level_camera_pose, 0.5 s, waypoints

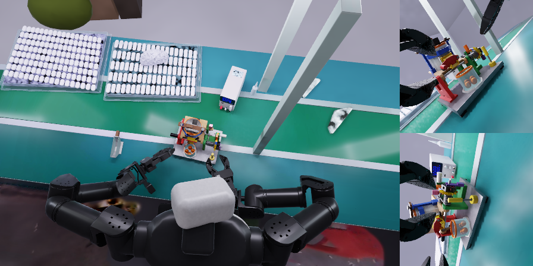R 69 1234 310, -25 53 81, -96 -3 -28, 50. L -146 1249 359, 77 20 60, -46 83 32, 49. Camera 1389, 0 94 34, 100 0 0
R517808328475553581404497472050 L463812340577520560454583532049

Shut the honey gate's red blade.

R517805325475553581404497472050 L460810337577519561454583532050
